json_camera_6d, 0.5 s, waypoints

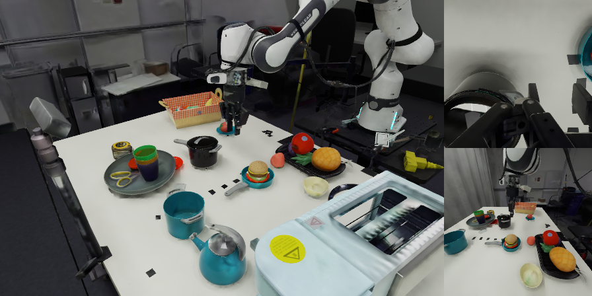R 41 -63 1059, 0 90 44, 62 35 -71, 38. Camera 622, -1 -87 -50
{"arm": {"position": [0.041, -0.063, 1.059], "rotation": [0.788, -0.270, 0.553, 0.615, 0.346, -0.708], "gripper": 0.038}}

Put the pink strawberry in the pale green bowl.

{"arm": {"position": [0.194, -0.044, 1.060], "rotation": [0.837, -0.280, 0.470, 0.547, 0.415, -0.727], "gripper": 0.038}}
